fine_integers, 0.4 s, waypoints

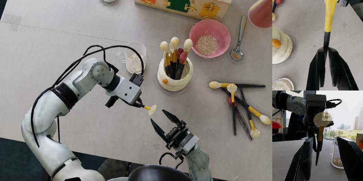R 227 24 143, 45 81 38, 87 -50 4, 34. L 256 90 114, -19 -72 -67, -94 33 -9, 7. Camera 91 54 908, 24 6 -97, 25 -97 0
22744,2410,14347,-11981,-7404,-18254,3433,25613,8957,11407,13662,-19986,7043,654

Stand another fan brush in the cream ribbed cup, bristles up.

22741,2409,14340,-11998,-7385,-18257,3448,25692,8373,11896,13362,-20104,7258,0
